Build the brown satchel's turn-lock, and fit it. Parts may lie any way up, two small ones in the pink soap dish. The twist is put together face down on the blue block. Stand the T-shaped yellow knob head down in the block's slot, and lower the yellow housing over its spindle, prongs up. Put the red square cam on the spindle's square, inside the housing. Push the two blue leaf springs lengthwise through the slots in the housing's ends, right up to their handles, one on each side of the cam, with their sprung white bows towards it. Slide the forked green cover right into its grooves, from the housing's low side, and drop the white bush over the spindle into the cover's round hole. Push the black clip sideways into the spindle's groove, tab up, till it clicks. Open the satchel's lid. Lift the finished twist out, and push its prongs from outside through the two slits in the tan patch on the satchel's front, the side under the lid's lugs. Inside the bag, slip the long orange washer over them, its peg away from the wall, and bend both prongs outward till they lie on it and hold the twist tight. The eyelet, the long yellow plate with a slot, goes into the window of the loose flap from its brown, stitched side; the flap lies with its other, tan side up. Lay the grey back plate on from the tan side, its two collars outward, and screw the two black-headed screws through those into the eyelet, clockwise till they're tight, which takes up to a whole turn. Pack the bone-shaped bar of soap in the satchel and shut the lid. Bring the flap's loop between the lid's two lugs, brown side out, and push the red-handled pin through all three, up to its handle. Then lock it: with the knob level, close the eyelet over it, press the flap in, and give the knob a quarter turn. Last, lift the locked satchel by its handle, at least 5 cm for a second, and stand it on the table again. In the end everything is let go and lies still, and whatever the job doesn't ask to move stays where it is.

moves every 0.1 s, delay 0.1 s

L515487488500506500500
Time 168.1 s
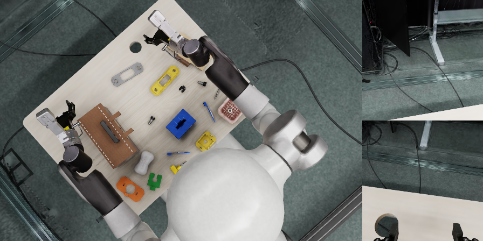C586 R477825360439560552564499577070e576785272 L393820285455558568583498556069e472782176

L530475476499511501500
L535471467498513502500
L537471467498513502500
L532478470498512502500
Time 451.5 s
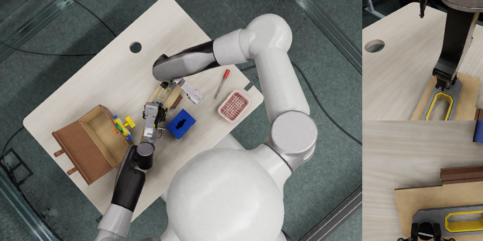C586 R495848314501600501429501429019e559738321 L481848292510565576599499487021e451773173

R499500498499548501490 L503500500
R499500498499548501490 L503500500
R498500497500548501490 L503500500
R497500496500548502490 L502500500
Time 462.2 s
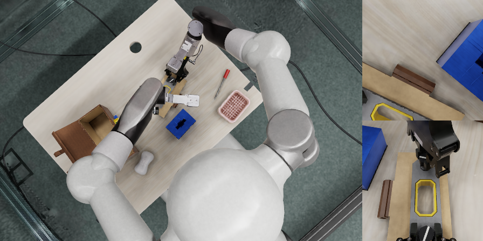C586 R495848313461565435414500552022e562753315 L482846291500600500497500400017e450742230

hold
hold
hold
hold
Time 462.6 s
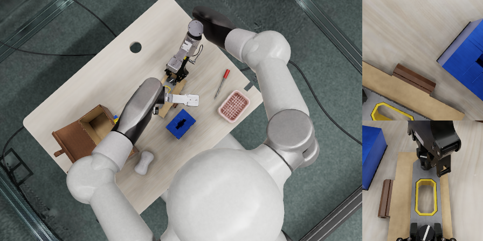C586 R495848313461565435414500552022e562752315 L481846291500600500497500400017e450741230

L500502499
L500502499
L500503499500522500490
L500503499500543500490
L500503498500551501490
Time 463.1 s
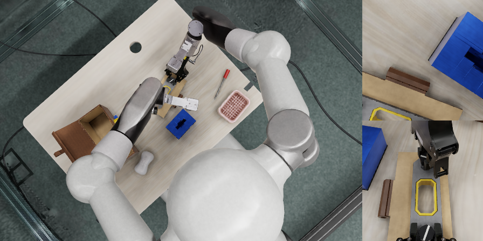C586 R495848313461565435414500552022e562752315 L481846292500600499477499403017e450740231

L500503498500551500490
L500503499500551500490e502497503
L500503499500551500490e503500502
L500503498500549500490
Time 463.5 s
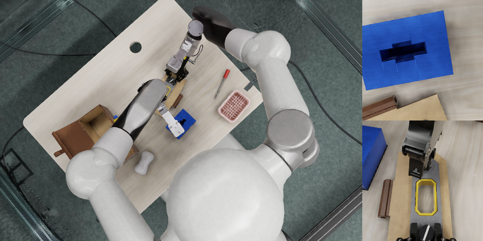C586 R495848313461565435414500552022e562752315 L481846291500600500416500446017e451736234

L500503498500550500490
L500503498499529500514
L500502499499507501510e501505498
L500502498500500500508e498507496
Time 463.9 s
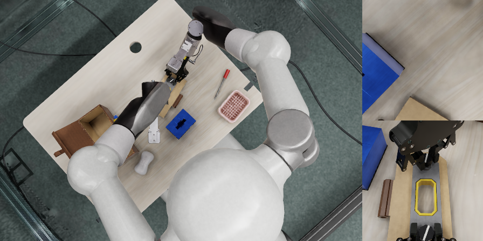C586 R495848313461565435414500552022e562752315 L481847291499600500400499496022e453734236

hold
hold
hold
L499499501500478500500
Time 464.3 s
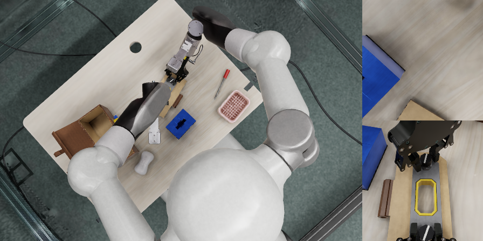C586 R495848313461565435414500552022e562752315 L482847291500600500400500496026e452736235

L499499501500455501500
L501500499500447500500
L503501497500447499500e494526483
L502501497500447499500e496525483
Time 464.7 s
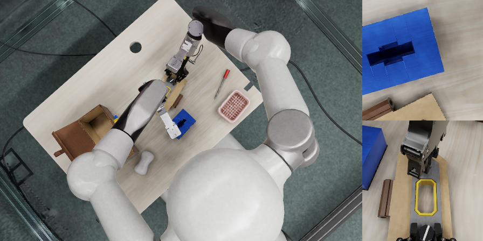C586 R495848313461565435414500552022e562752315 L480847292498600500421499439026e451740232

L505501496500446498500
L504500498500447499500
L504500498500447498500
L503501498500470498473
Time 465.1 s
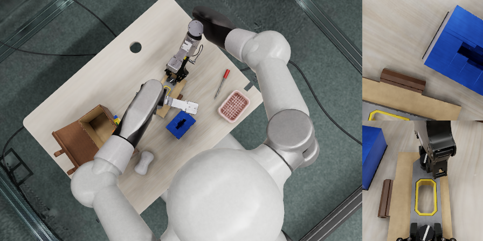C586 R495848313461565435414500552022e562752315 L481847292498600500488500401026e451748227

L503501499500492499473
L502500500500500500483
L501500500500500500483
L501500500500500500483
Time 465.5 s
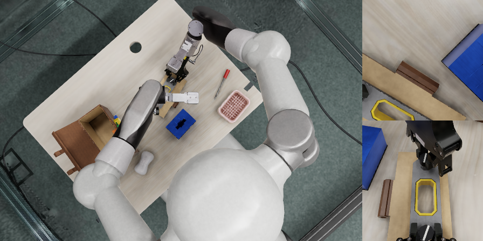C586 R495848313461565435414500552022e562752315 L481847291499600500505500400018e451749226

L501501500
L501502500
L501502500500523500490
L502502500500545499490e497482511
L501502499499553500490e499479513
L500502499499554501490
L501502498500554501490
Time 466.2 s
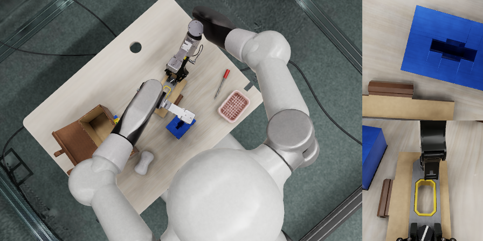C586 R495848313461565435414500552022e562752315 L481847292500600500446500416018e450744229

L501502498500553500490
L501502498499553500490
L500502497498554501490e506495507
L500502497499531501514e503501502
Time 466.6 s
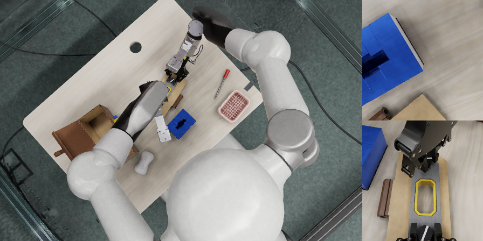C586 R495848313461565435414500552022e562752315 L481847292500600501402500479017e451738233

L501501497499507500510
L502501498500500499508
hold
hold
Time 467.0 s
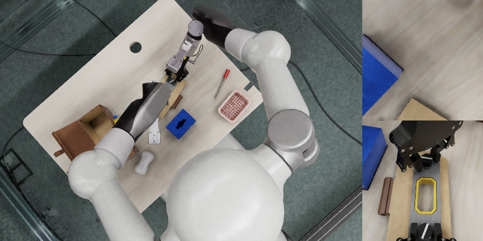C586 R495848313461565435414500552022e562752315 L481848291499600500400499496027e452738234

hold
L500500500500477500500
L500500500500455500500
L501501498499447499500
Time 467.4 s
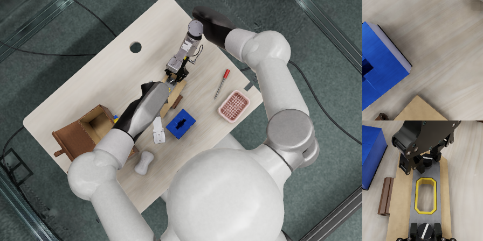C586 R495848313461565435414500552022e562752315 L481848292499600501404499473027e451740232

L503500498499447499500e499522485
L503500498500448499500e500521486
L505501497500447498500
L502501497500447499500
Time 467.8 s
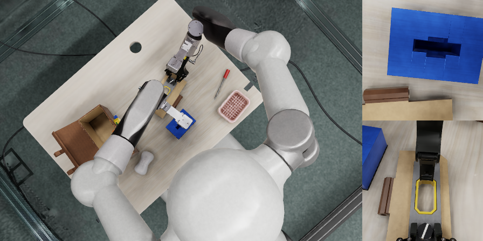C586 R495848313461565435414500552022e562752315 L481847292499600500451500413027e451748227

L503500498500447499500
L503501498499470499473
L503501498499493499473e501499501
L502500499500500500483
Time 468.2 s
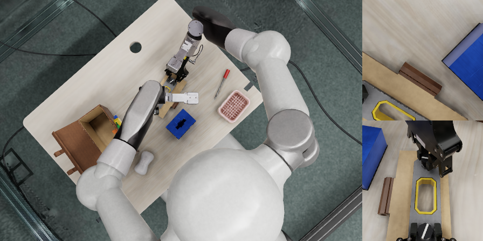C586 R495848313461565435414500552022e562752315 L481847291499600500504500400017e452752224

L502500499500500500483
L502500500500500500483
L501501500
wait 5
L501502500499523500490
L501502500499545500490
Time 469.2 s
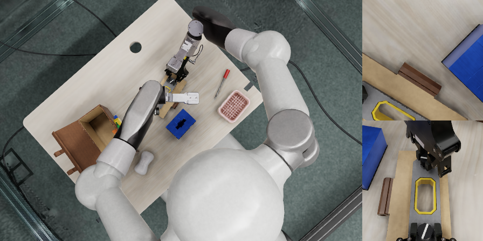C586 R495848313461565435414500552022e562752315 L481848291499600500498500400017e451751225

L500502499500553500490
L500502499500554500490
L500502499500554500490
L500502499500553500490
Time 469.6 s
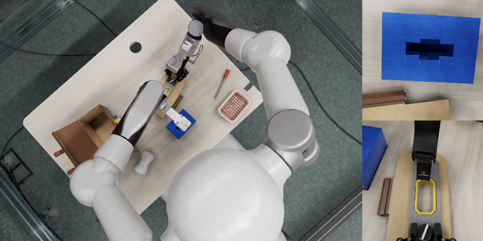C586 R495848313461565435414500552022e562752315 L481848291500600500430500428018e451745229

L500502499499553500490
L500502500499553501490
L500501500500530501514
L500501499500507501510e500503499
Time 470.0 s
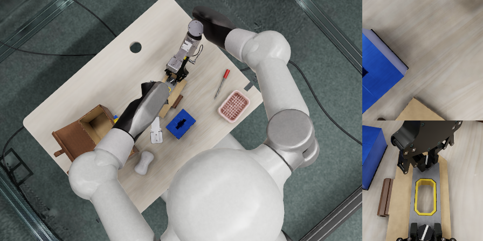C586 R495848313461565435414500552022e562752315 L481848291500600500400500492018e452739233

L500501499500500500508e499506496
hold
hold
hold
